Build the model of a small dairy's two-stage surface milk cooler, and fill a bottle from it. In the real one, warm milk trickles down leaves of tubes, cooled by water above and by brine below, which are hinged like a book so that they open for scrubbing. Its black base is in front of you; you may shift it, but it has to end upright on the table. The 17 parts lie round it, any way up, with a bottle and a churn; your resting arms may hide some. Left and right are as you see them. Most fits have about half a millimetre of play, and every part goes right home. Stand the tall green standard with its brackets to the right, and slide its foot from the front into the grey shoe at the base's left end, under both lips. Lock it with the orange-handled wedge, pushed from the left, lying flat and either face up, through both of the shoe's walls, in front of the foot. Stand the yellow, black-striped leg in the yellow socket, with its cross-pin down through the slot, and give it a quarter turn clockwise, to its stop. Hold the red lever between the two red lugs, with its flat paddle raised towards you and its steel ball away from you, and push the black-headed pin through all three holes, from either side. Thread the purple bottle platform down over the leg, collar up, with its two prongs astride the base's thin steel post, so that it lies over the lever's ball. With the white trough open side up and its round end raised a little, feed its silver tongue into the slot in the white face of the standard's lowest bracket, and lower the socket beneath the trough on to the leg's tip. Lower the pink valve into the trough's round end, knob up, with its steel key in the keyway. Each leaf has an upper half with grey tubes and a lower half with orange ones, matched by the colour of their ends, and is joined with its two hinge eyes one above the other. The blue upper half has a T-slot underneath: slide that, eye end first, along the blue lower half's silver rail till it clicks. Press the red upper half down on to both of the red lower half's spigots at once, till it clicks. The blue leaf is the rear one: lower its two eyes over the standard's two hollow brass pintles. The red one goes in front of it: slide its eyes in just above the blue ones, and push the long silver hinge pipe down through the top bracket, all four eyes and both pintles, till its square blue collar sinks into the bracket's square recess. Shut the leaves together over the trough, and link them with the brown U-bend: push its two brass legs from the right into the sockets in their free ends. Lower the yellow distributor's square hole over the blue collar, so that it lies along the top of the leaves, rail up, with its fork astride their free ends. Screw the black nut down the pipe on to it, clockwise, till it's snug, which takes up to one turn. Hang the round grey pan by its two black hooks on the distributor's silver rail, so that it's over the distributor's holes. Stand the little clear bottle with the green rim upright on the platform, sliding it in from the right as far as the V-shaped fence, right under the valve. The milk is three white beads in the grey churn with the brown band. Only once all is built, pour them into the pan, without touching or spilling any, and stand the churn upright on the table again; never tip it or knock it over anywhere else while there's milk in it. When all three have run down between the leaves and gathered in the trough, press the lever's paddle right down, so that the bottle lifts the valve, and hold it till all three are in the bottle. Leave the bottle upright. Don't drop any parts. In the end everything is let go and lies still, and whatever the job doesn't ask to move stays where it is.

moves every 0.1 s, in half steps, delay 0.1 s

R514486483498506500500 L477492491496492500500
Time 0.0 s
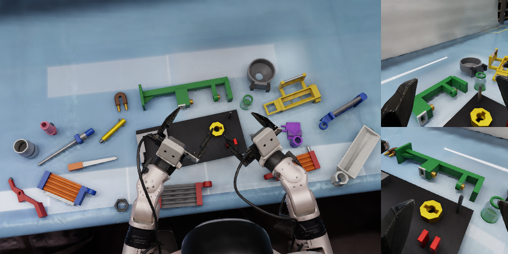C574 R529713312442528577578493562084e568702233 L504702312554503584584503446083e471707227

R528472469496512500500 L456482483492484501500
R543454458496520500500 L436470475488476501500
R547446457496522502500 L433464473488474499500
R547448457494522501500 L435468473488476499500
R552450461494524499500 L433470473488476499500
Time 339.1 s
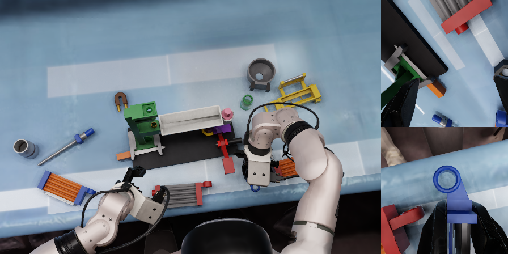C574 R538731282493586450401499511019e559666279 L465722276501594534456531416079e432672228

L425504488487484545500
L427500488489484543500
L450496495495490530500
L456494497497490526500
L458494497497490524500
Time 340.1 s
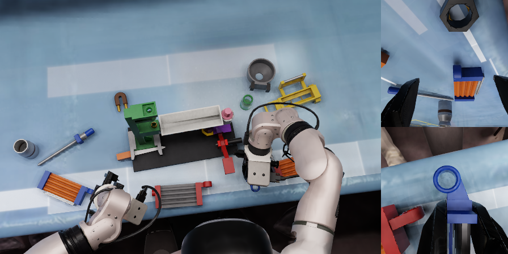C574 R538731282493586450401499511019e559666279 L445723271458589519462501408079e432672231

L480508502499496506500
L480514496497496506500
L480508502499496506500
L485504504501496506500
L491500507
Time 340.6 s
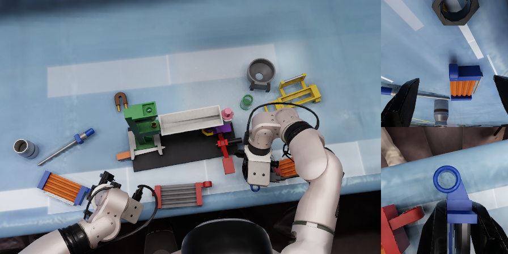C574 R538731282493586450401499511019e559666279 L442725271455588517464499407079e432670233

L493498507
L493496507
L493494507
L493494507
L495496506
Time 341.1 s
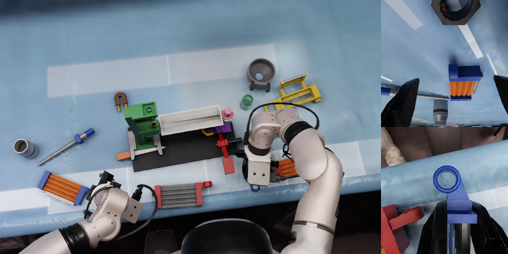C574 R538731282493586450401499511019e559666279 L442725271454587517464499407079e432671233

L495496506
L498498504
hold
hold
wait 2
L494512503500502500460
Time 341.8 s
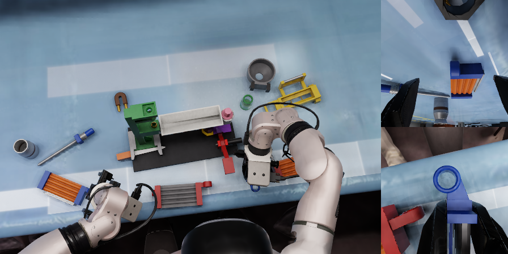C574 R538731282493586450401499511019e559666279 L441725271453587517465500406079e432671233

L487522505500502500460
L486528502498500500463
L490528499496500498482
L492524499496500498494
L494520499
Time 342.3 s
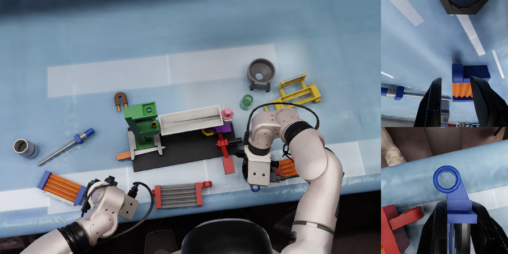C574 R538731282493586450401499511019e559666279 L438728273452586519464501407029e432672233

L498514498
L496514496
L496516496e499496506
L494520497e501496506
L496514496
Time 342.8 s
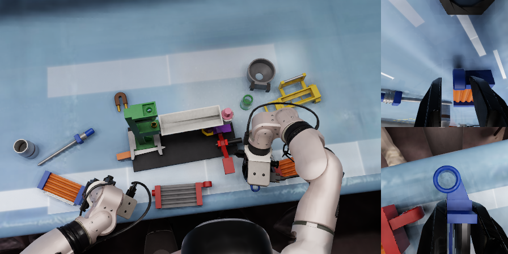C574 R538731282493586450401499511019e559666279 L437731274453586519463501407028e433672233

L497510492
L502504496
L502504498
L502504496
L502502498
hold
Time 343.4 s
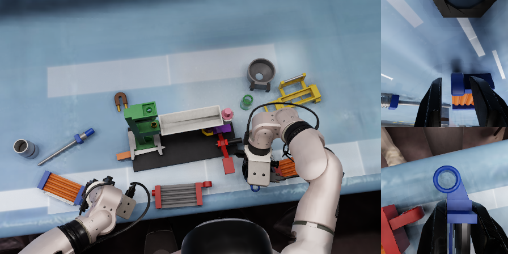C574 R538731282493586450401499511019e559666279 L437732273453586518464499407028e433672234

hold
L502500500500500500471
L500500500500500500471
L500500500500500500486
L500500500500500500489
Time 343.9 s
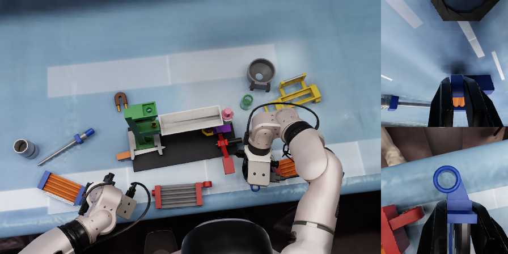C574 R538731282493586450401499511019e559666279 L437732273453587517464499407012e433671234

L500500500500500500488
L500500500500500500488
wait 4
R500474500 L500476500
R498450502500502502490 L502450498
R485426506502510518490 L519420496497498490490
R477420512502516532490 L535406494496498481490
R476434514504518537490 L550412487495496473490
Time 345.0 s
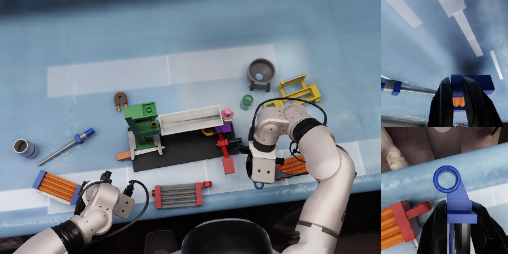C574 R540723283489587451401496515019e562660278 L437723273455588516465499406012e432666233

R470448513504514537490 L556426486493496471490
R472456515504514533490 L556432484493494469490
R474466513503508525490 L537454490496496479490
R474466515505510527490 L537454490496494477490
R476460519507514531490 L543448493497492474490
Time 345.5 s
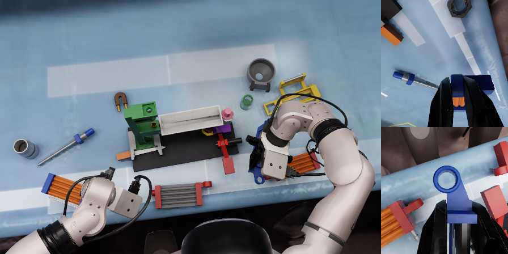C574 R538714285469583454406479525019e569656275 L447708270472595511469502405012e431656231

R476460519506516533490 L543444493497492474490
R474456521508518537490 L547444497499488468490
R471452523509520543490 L550440503502484464490e504474498
R478460520506516533490 L534456504501488474490
R476458519506516535490 L530464505499484472490
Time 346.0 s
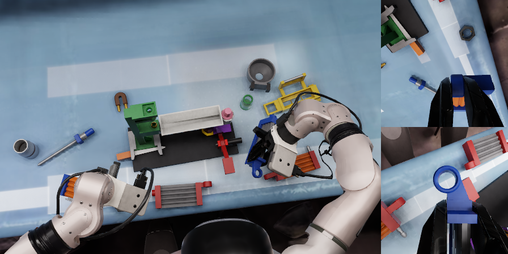C574 R536708288447576463416459536019e573656272 L457695271492599512476510403012e432651231

R475454523508520539490 L534468506498480468490
R475446527511524545490 L540450520506476460490
R474444531511524547490 L542448525509474459490
R474442533511524547490 L539452526509474459490
R476442536511524547490 L539452530510474461490
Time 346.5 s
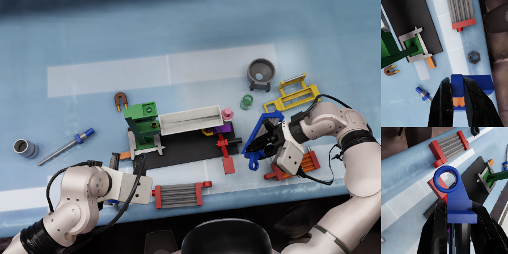C574 R533701292425561476436439546019e577657270 L465686273515598514493515401012e432650231

R480440536511526547490e516522484 L535456530512474461490e502492500
R482440538511526547490e516524484 L533456532512472461490e502490498
R483436542511528547490 L533460532511472459490
R481434546513528548490 L535464534509474459490
R487440545509528547490 L534458538511476459490
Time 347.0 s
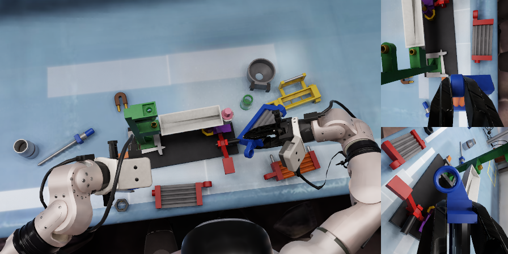C574 R530692298407536494467423554019e579662267 L474678279538589527517522404012e432649233

R491446545509528545490 L534456540511476459490
R491446545507528547490 L533454544513478457490
R493446547509528547490 L533454546513480457490
R497450548507526545490 L533452550513482455490
R501452548507528543490 L535450552515484455490
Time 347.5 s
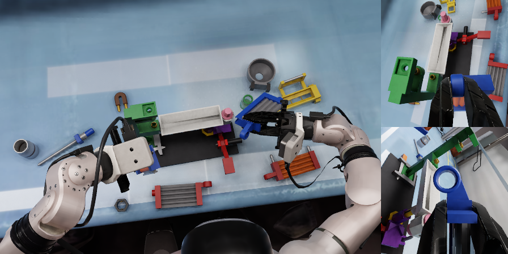C574 R528686307401507514502417556019e579667266 L482670288557572541537521410012e432652237

R503450551505530545490e492536495 L532450558515486455490
R505454551505530545490e490538495 L531448562517488456490
R504452553505530545490 L531448566517492454490
R508448555507530545490 L531448568519494454490
R510456553505530543490 L531446570521496456490e527548549
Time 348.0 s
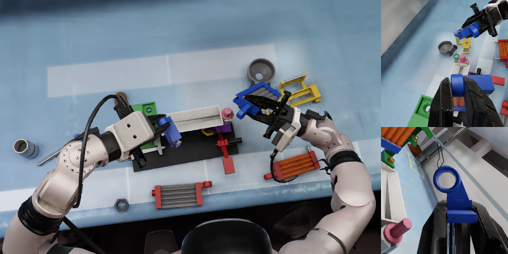C574 R527680317408479534537423552019e576675266 L490662300573546551550515415012e435660245

R510460551503530543490 L526446573521496456490e533548550
R513462550504530541490 L522448577523496458490
R511466543502526536490 L516450574522496460490
R513472530503518526490 L510464551517498474490
R512478515502510514490 L509470543515498477490
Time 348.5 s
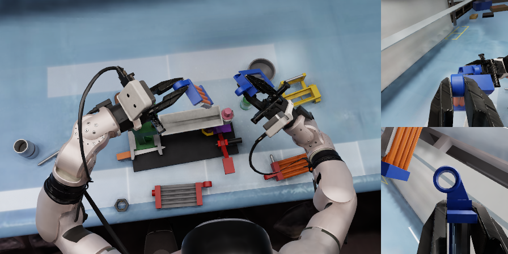C574 R527675327425457550564437543019e570680268 L498654314583515554554508416012e442669255

R511482507503506508490 L512468540514500479490
R510482503503504508490 L516464538515500477490
R508484501503502506490 L511468531514500481490
R506484501503502506490 L509472525512500485490
R506486501504502504490 L508474519511500489490
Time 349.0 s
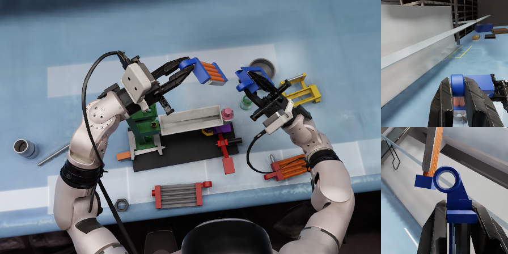C574 R528675328428455552568439541019e570681268 L501650323583499555555505417012e447673260

R504490500 L506474515511500489490
R502496500e498510496 L507476513509502491490
Re499510494 L509476513509502491490
L509476513509502491490
L509478509509502493490
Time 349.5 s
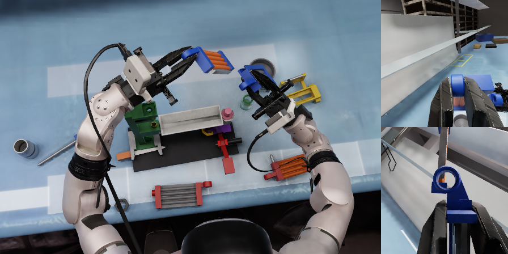C574 R529673328429453553569439539019e570682267 L502648327583491555556504417012e450674262

L506480505509500495490
L504480498506500497490
L504482496506502499490
L504484496
L504484496
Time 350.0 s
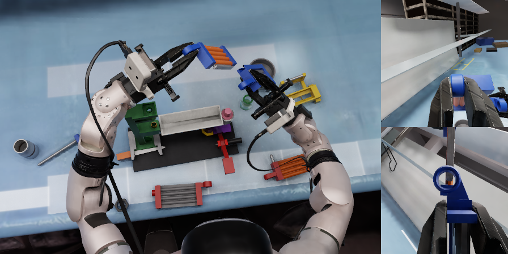C574 R529673328429453552569439539019e570682267 L502648328583488555556504417012e452674263

L505482494
L504486496
L504492496
L502494496
L502496498
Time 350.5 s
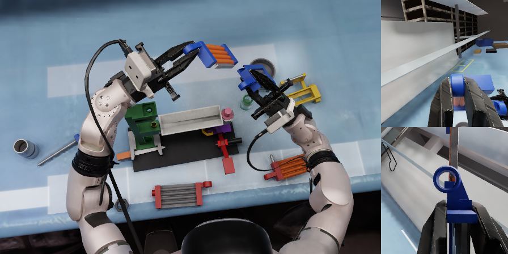C574 R529673328429453552569439539019e570682267 L503646328583487554555505417012e452673264

hold
hold
hold
hold
R494494497
R489488495
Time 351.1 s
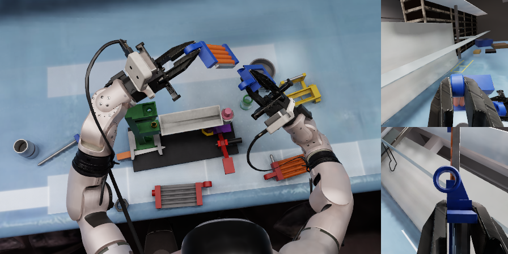C574 R529673328429453552569439539019e570682267 L503646327583487554555506417012e452673264

R487484495
R485486494
R484488500
R485488504
R491492505
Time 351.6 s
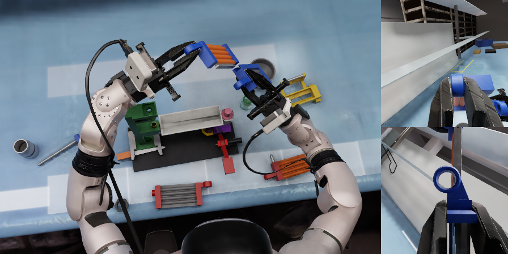C574 R526670327429453552569439540019e573680266 L503646327583487554555506417012e452673264

R498494502
hold
R500496502
R502496502
R502496502
hold
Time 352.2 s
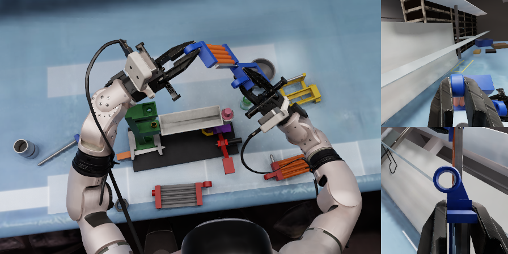C574 R525669327429453552569439540019e573679267 L503646328583487554555506417012e452673264

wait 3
R498496500
R496494498
R494492497
R492496495
R492494495
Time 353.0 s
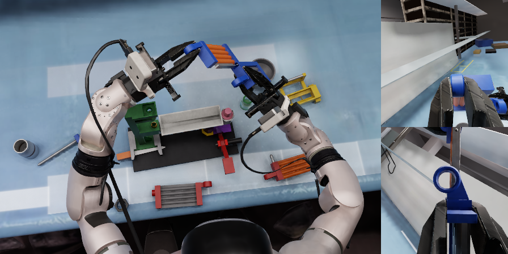C574 R525668327429453553569439539019e573678267 L503646328583487554555506417012e452673264

R492494495
R492494495
R490494495
R490492495
R490492495
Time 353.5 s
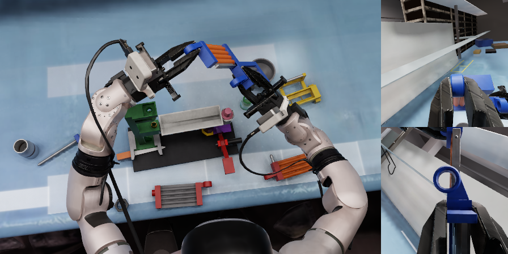C574 R524667327429453553569439539019e575677266 L503646328583487554555506417012e452673264

R492492495
R492492495
R494494495
R496496498
hold
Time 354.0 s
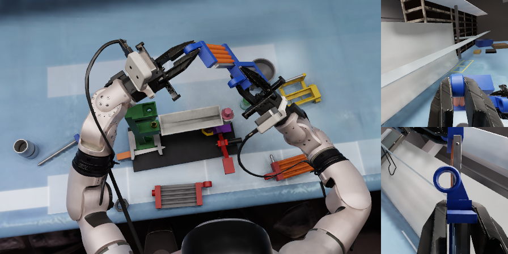C574 R523665326429453553569439539019e576676266 L503646328583487554555506417012e452673264

hold
hold
R492490495
R487480491
R481472486
R481470486
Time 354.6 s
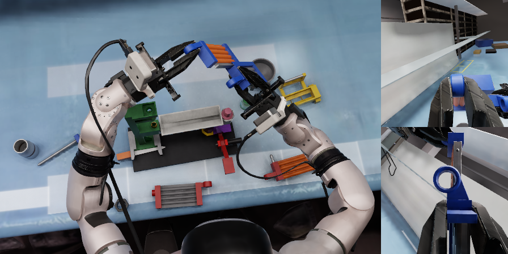C574 R521663325429453553569439539019e577675265 L503645328583487554555506417012e452673264

R479470486
R481470486
R481470486
R481470486
R480466482
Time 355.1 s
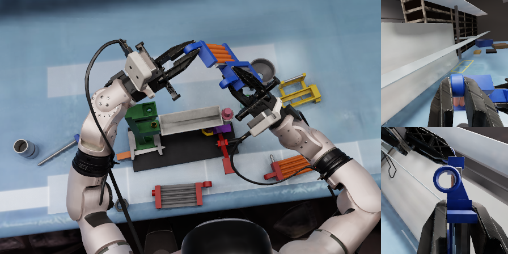C574 R518657322429454553569439539019e579671265 L503645328583486554555506417012e452673264

R480466482502498504490
R478466481
R476462481502496504490 L502506500
R476462479504494504490 L504508500
R478464478506492505490 L508512499
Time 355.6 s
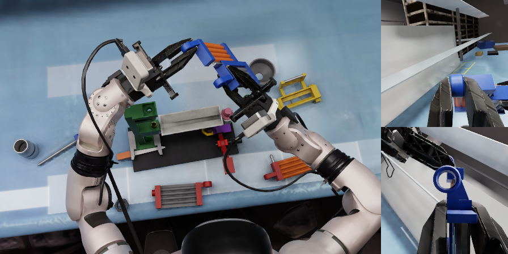C574 R515653321430456556569439538019e580668264 L501644328582485555556507418012e452673264

R478464478505490507490 L510514497
R479464476507490507490 L512516497496504504490
R481466476507490507490 L512516497496504504490
R483468476508490505490 L514516498496504504490
R482470478508488505490 L514518498494504503490
